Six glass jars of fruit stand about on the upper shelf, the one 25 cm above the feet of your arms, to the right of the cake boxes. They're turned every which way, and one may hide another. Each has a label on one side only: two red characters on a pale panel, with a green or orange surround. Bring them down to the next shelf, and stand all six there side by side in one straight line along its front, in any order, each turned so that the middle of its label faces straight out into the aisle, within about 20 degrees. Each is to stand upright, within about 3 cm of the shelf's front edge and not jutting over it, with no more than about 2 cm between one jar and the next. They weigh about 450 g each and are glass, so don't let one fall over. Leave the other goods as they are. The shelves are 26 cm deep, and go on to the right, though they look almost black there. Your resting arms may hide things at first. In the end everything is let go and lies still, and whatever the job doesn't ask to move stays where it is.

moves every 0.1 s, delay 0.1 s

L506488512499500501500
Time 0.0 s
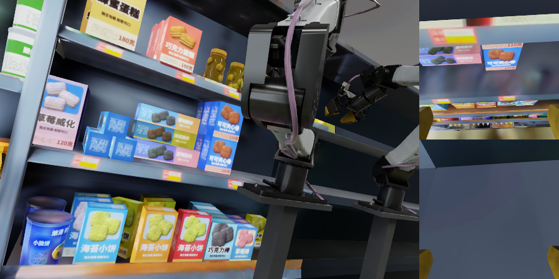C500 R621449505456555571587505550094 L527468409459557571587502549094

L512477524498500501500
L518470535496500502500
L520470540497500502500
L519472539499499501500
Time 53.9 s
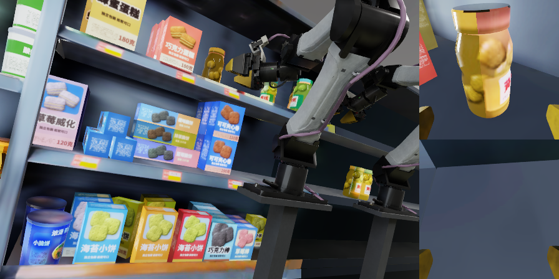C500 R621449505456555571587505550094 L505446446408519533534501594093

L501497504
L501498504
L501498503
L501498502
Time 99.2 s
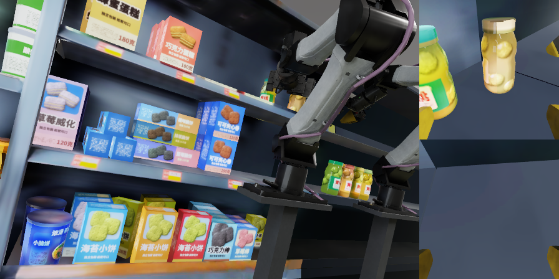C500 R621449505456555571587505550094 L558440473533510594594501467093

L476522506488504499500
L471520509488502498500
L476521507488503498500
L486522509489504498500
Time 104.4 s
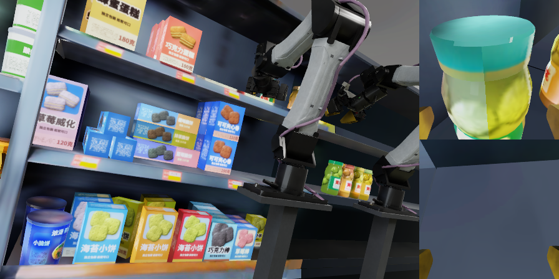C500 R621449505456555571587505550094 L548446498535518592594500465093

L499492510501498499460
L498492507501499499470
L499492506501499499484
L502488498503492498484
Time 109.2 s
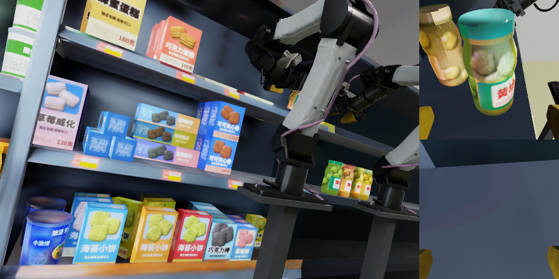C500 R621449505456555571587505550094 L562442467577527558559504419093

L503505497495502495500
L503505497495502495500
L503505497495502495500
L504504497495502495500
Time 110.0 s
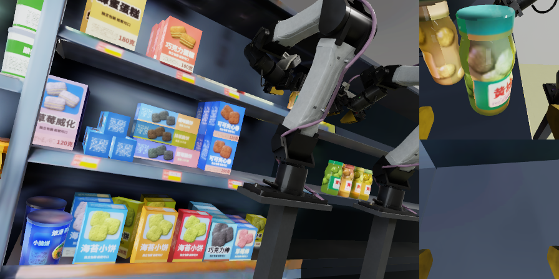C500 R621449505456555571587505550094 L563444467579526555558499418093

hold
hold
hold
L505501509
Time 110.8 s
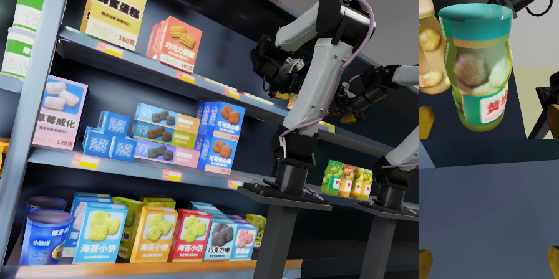C500 R621449505456555571587505550094 L570446469583525550552495415093

L509502524503495503500
L509502522503494503500
L510501519503495503500
L509500516503496503500
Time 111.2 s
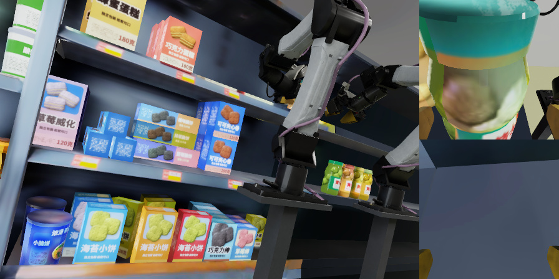C500 R621449505456555571587505550094 L576448474584525548551494414093

L501500514503495503460
L497501512503495503460
L496502510503496503470
L496501508503497503483
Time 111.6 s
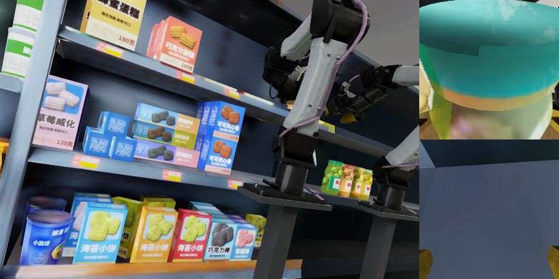C500 R621449505456555571587505550094 L579447475584526548551494414062

L496501508503497503483
L496501508503497503483
L496488507503497502490
L497475505503498502490
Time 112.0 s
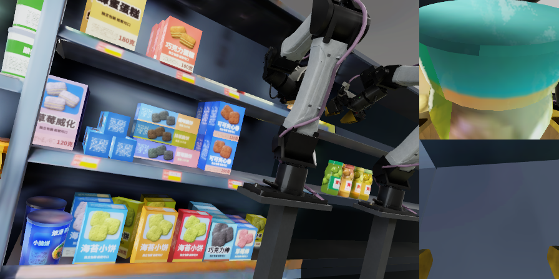C500 R621449505456555571587505550094 L578447475584526549552494415062

L497475504503498502490
L498476502505499501490
L500476498507501500490
L501476497508502500490
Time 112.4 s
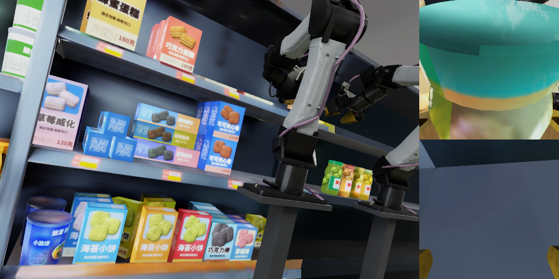C500 R621449505456555571587505550094 L577447477581529550555492417062

L501476497508502500490
L501476497508502500490
L501477497508502500490
L502480497508502500490
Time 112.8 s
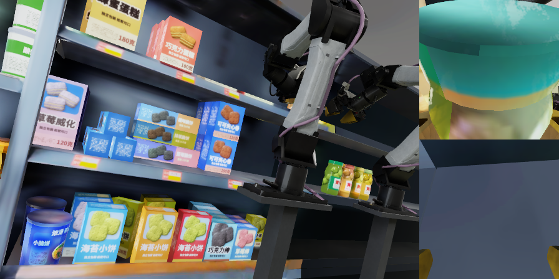C500 R621449505456555571587505550094 L577446478581529551555492417062

L502485496506502500490
L503490496505502500490
L502491497504502499490
L502494498503502499490
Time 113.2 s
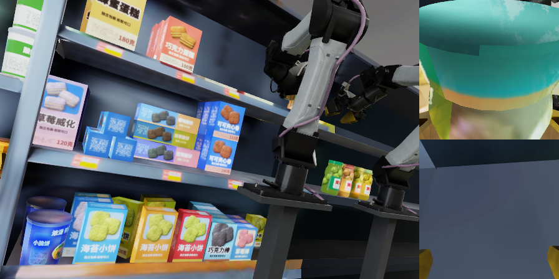C500 R621449505456555571587505550094 L577443477581528552555495416062

L501496499502502499490
L501498500
hold
hold
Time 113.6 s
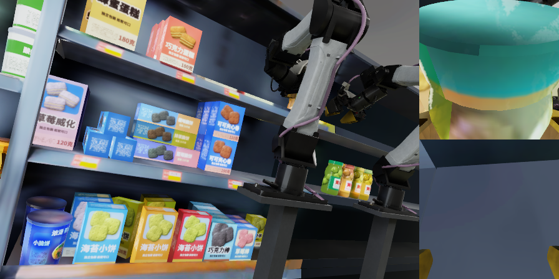C500 R621449505456555571587505550094 L578441477582526551553497415062

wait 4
L500502501
L500502501
L499502501
L499502501
hold
L506503499499496501490
L511504497497491502490
L521501489498487501490
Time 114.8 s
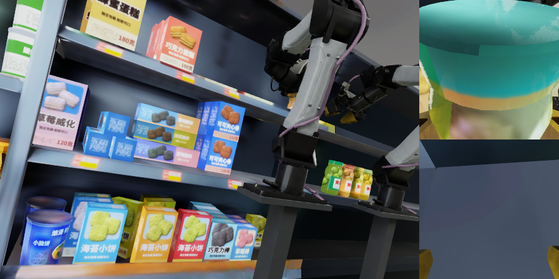C500 R621449505456555571587505550094 L579441477582526551553498415062

L527498481499484501490
L520497485500484500490
L518496489502483499490
L518501494503481498490
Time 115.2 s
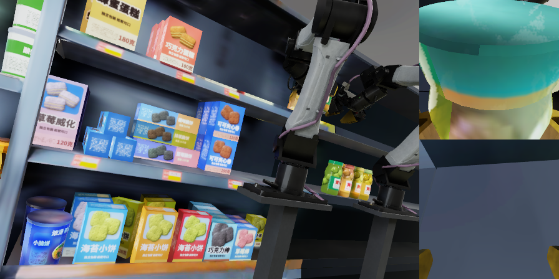C500 R621449505456555571587505550094 L590439468580526554557499418062

L516506496502480498490
L519510497504480496490
L517510501507477495490
L507507509507478495490
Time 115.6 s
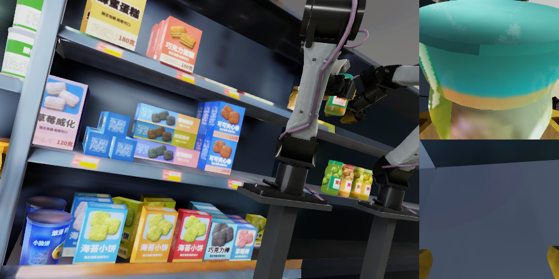C500 R621449505456555571587505550094 L601442460576525559562500421062

L504511514507478494490
L500513521508476493490
L502517520509477492490
L504522518508479492490
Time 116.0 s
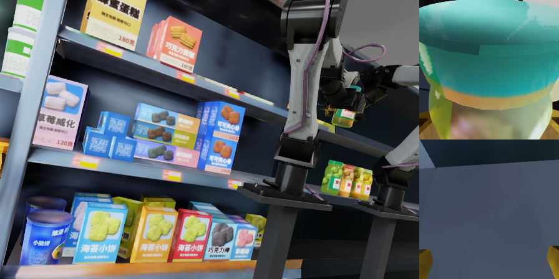C500 R621449505456555571587505550094 L608451459570525567569500428062

L502522520508478491490
L499518521509477490490
L497517520509477489490
L494515520509477489490
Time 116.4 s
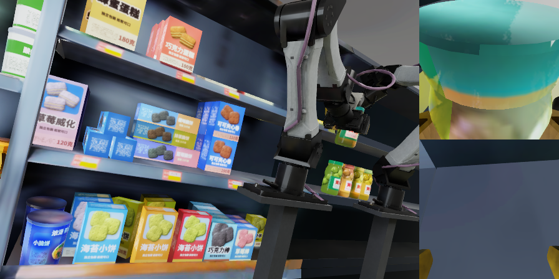C500 R621449505456555571587505550094 L613467460564526572575500434062

L493515520509477488490
L490502517509481489490
L488503518508481490490
L488505519508480490490
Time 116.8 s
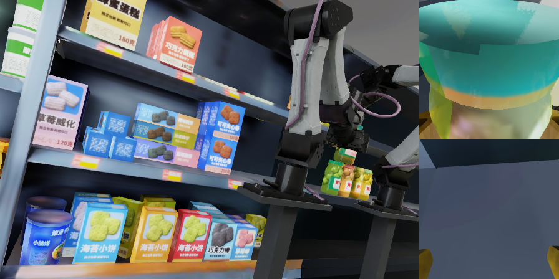C500 R621449505456555571587505550094 L616479462556527578581500442062

L489516520507480491490
L488517515505482493490
L484515521505481493490
L484507529507479492490
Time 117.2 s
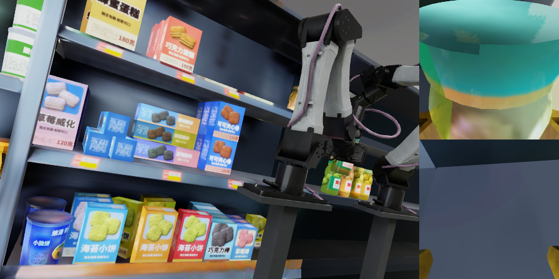C500 R621449505456555571587505550094 L617490466549528583586501449062

L486508536508478492490
L487500531508481492490
L484495534508481492490
L482494538509480491490
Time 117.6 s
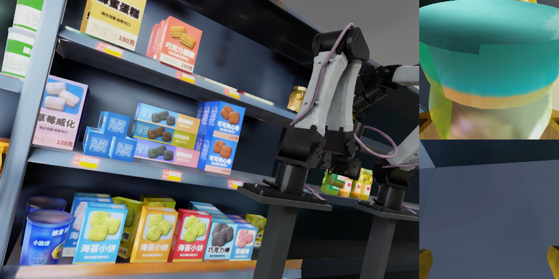C500 R621449505456555571587505550094 L617500472541531586590502457062

L483498541508479492490
L481500540506481494490
L479496535505484496490
L478490532506486495490
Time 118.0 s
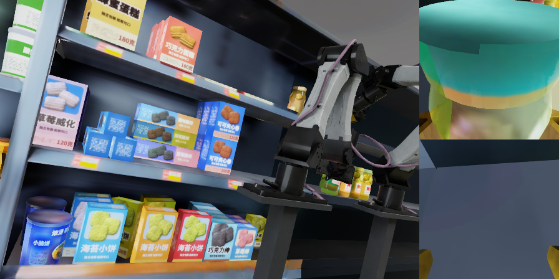C500 R621449505456555571587505550094 L617505483533529590594501465062

L480490527506487496490
L483494518504489497490
L487497512503492498490
L489498511502494498490
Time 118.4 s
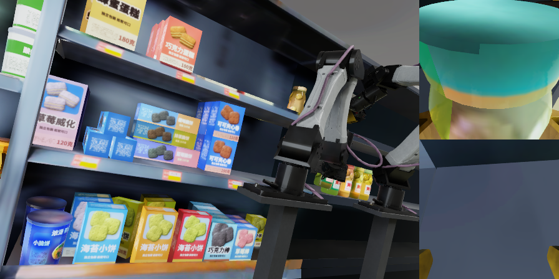C500 R621449505456555571587505550094 L615504490529527592595500470062

L490500512502494498490
L490502512501494499490
L490503510500494500490
L490503510500495500490
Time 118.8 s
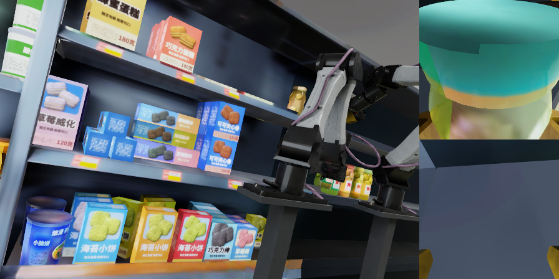C500 R621449505456555571587505550094 L616505492530527591595500469062

L489502509501494500490
L488501508501493499490
L487500505502493500490
L487498505502493499490
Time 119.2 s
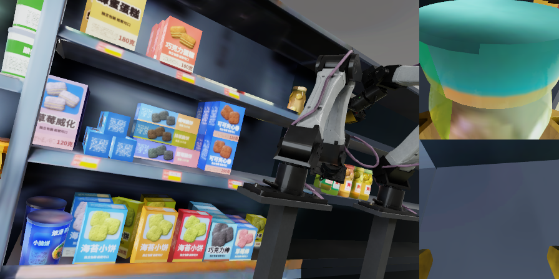C500 R621449505456555571587505550094 L617506493532529590594499467062

L487497505503492499490
L487497505503492499490
L487496505503492499490
L489494504503493499490
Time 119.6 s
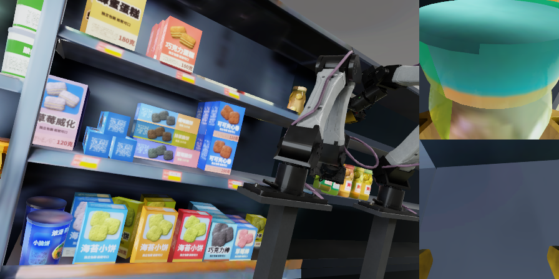C500 R621449505456555571587505550094 L616507493530530591595500468062

L491493504503495498490
L494494502502497498490
L497497500
hold
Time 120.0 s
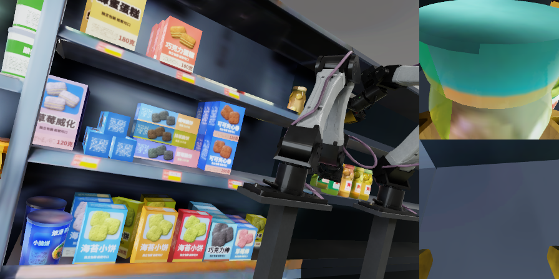C500 R621449505456555571587505550094 L614506495526527593596500473062

L500501497
L501502497
L501502497
L501501498
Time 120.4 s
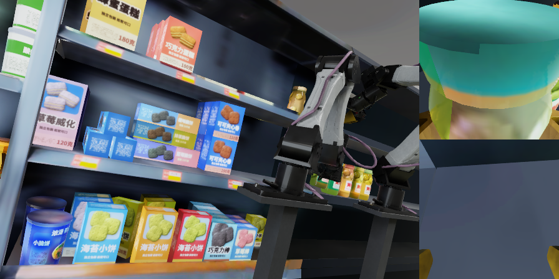C500 R621449505456555571587505550094 L614505495525526593597499474062

L501501498
L502500499
L502500499
L502499499
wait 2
L501503500
L501506500501500500490
L501511500
L500516500
L497528497496500504490
L495536493492500507490
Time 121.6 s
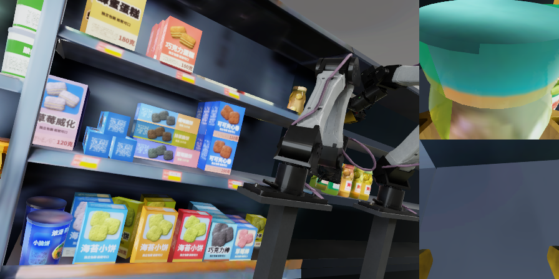C500 R621449505456555571587505550094 L613509495526527593596499474062

L493537491490501509514
L492542489487501510512
L492541489487501510510
L492541488487501510500
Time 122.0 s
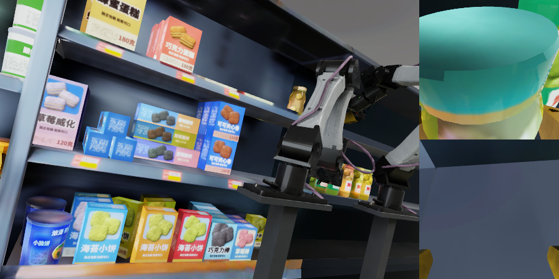C500 R621449505456555571587505550094 L613509495526527593596499474073

R499500495501508500500 L490538480488500510500
R498500490501517499500 L488534472488500510500
R492498483503520500500 L484531465488500510500
R492496481504524501500 L484524463490500509500
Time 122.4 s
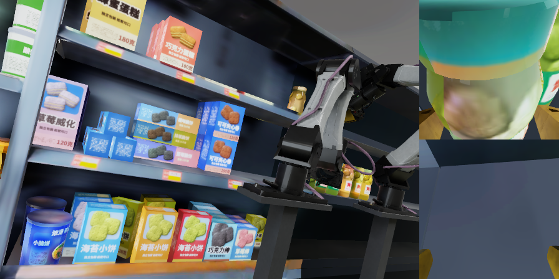C500 R617449502458554573588504547094 L612511491526529592596500473073

R494497483504525501500 L479521460490499509521
R496498486504525501500 L473523457490498510521
R503499491503524500500 L473525462489498511511
R503496492504522500500 L471523463488497512500
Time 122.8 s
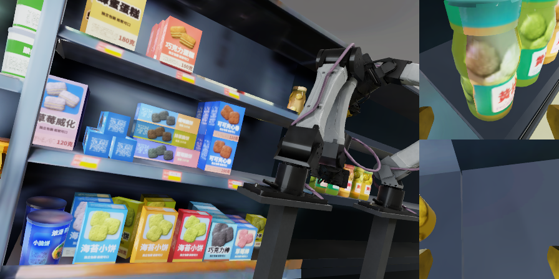C500 R608447493465550579592503539094 L608509480526531591596501472093

R498492492506520500500 L468523462487497513500
R492488489507518501500 L464525456485498515500
R499489494507516501500 L470532465484498515500
R497488493508517502500 L471530466484498516500
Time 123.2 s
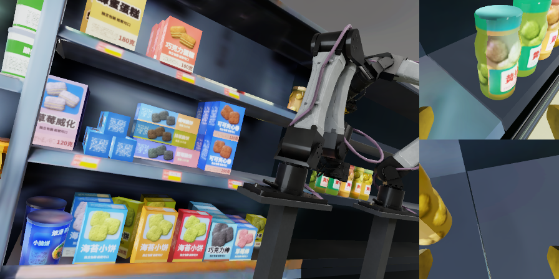C500 R600446488474548584596502529094 L601502470526530592596501473093

R490488489509516501500 L471526465483498516500
R487485488509514501500 L471526465483498516500
R485487489511515501500 L471518468485498514500
R485490490512516500500 L472520469484498515500
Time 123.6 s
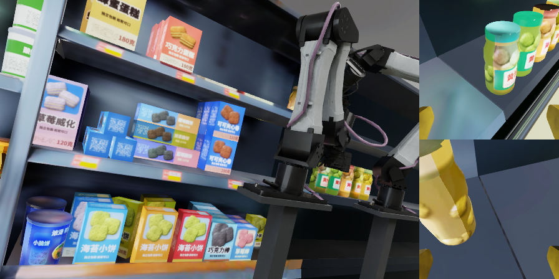C500 R592445484480544587598502522094 L598495465526530592596499473093

R488488492512513500500 L473527471483499516500
R485491496513512500500 L474524473483499515500
R486492499514512500500 L475528475483499515500
R482491499514511500500 L477525476483499514500
